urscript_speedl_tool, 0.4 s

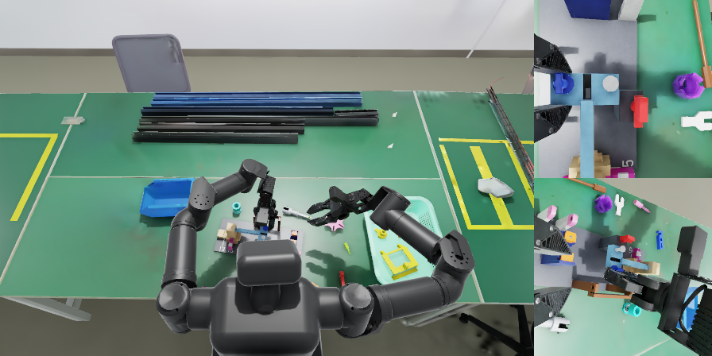R 167 1159 561, -75 67 3, 3 -1 100, 38. L -19 1285 568, -6 97 -24, -99 -2 17, 36. Camera 1384, 0 84 54, 100 1 0

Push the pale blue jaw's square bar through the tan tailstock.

speedl(in_tool([0.000, 0.000, 0.000, 0.00, 0.00, 0.00]), a=5) # right
rq_move(162) # right
speedl(in_tool([-0.001, 0.021, 0.001, -0.01, -0.01, 0.00]), a=5) # left
rq_move(255) # left
